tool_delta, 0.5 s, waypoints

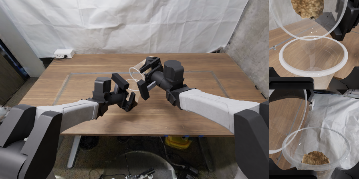R 69 378 520, -57 16 81, -25 -97 2, 70. L -25 529 420, 73 40 56, 62 -3 -79, 69. Camera 618, -1 73 69, 100 1 0

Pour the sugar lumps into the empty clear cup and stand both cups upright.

R504519489495492478498 L500500500500500500497
